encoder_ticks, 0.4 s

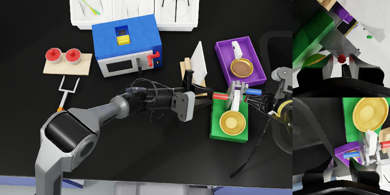R joints 7 71 -48 -9 41 28, 304 -284 150, 54 -5 -84, 24 97 10, 33. L joints -36 123 -71 63 -47 9, 343 -128 103, 19 -95 -26, 68 -6 73, 29. Camera 0 3 845, 41 7 -91, 5 -100 -5
2127,2860,1504,1943,2513,2369,33,1638,3446,1242,2768,1515,2148,29

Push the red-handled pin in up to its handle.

2009,2929,1480,2233,2482,2602,34,1664,3430,1261,2802,1503,2125,30
